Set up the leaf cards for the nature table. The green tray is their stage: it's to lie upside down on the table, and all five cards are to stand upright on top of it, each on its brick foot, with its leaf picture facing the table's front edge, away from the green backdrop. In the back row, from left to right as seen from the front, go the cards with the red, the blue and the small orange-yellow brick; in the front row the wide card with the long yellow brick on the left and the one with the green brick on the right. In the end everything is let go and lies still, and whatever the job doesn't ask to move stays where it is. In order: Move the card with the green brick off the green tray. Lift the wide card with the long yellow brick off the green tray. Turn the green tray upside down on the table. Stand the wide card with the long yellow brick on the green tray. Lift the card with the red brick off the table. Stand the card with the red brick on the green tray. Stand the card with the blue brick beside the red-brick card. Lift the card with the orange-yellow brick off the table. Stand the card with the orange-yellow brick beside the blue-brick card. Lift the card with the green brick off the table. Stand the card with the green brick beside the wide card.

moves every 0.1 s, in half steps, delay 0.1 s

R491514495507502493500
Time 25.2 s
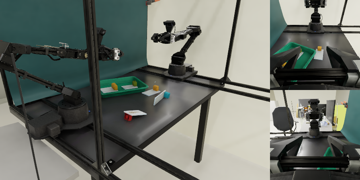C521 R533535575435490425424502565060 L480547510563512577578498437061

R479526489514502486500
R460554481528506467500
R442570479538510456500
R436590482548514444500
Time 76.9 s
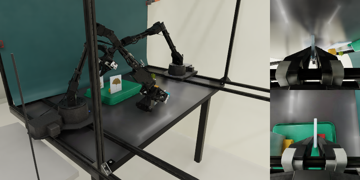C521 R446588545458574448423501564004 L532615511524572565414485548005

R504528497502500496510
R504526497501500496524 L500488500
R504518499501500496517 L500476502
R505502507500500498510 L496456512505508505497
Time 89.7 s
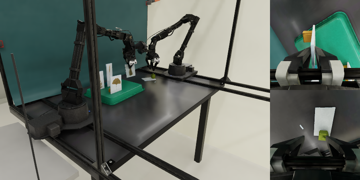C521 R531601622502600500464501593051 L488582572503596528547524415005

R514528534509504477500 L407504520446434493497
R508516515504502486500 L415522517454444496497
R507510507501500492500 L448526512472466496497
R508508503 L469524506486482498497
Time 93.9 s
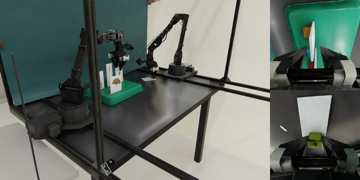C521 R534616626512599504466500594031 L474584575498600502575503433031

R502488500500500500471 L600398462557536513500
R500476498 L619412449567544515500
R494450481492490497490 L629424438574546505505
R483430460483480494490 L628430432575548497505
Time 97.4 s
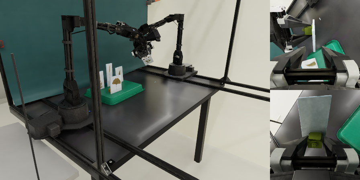C521 R521572572539570440411545495031 L516560553526565572534564431037

L523528539501498496495
L517524540501498496495
L508516533500498498495
L503508523
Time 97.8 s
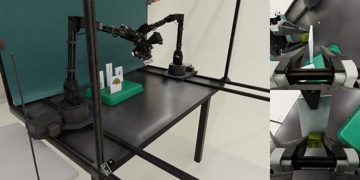C521 R521572572539570440411545495031 L519565557527564572535563431032

L500502514500498498494
L501500510500498498495
L499500510500498500493
L499500510
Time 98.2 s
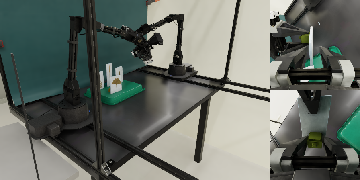C521 R521572572539570440411545495031 L520565558527564572535563431025

L497500510500498500493
L497500510500498500495
L497502506500498500492
L499500504500500500494
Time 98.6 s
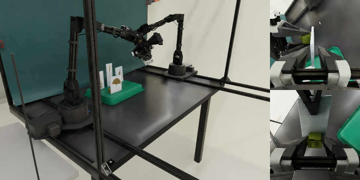C521 R521572572539570440411545495031 L520565559526564572536563431016

L502500502500500500485
L500500502500500500487
hold
hold
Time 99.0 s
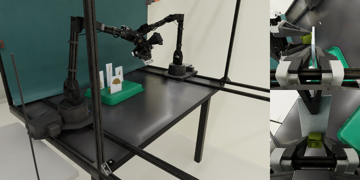C521 R521572572539570440411545495031 L520565560526564572536563431004

R500500500500500500514
R498498500498500500510
R500498500500500500515
R500498500500500500508
R497492508500500500505
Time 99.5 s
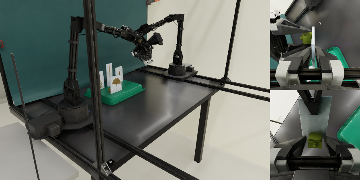C521 R521572572539570440411545495046 L520565560526564572536563431005

R492486513
R486466528504500502500
R481448542505502507500
R503432541516510516506 L492508501492494501497
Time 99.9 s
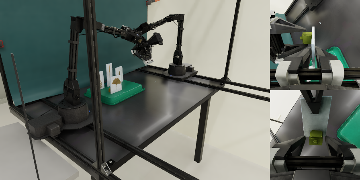C521 R519567575539571441410544495047 L520565560526564572536563431005

R528424534525520523506 L484514502484486500497
R568440519528528532509 L459534503464470501497
R593464510526534536507 L444550499447458501497
R584492505518526531506 L424560492433450504497
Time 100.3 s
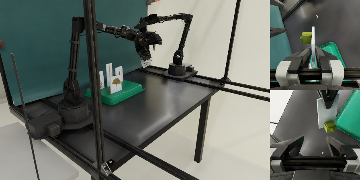C521 R528555580515585449405528517057 L514571560515577562547550427004

R560512506511518522500 L415562483427448505497
R528518506507510509500 L412556477421452504497
R509516505504506502500 L411552474419454504497
R500514502 L425548474431466501497
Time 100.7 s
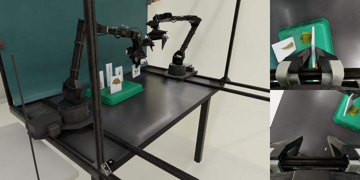C521 R536555581503587452405517525060 L499581556499597523569517429004

R498514500 L437548474443474501497
R498512500 L466538480466486500497
R498512500 L486530486480494499497
R498510498 L499516492492500499497
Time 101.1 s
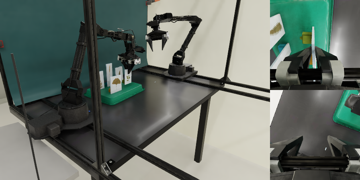C521 R536555581502588452405516526060 L490589554497600498577501437005

R498508498 L503506492
R498508500 L501500494
L503500494
L503500494
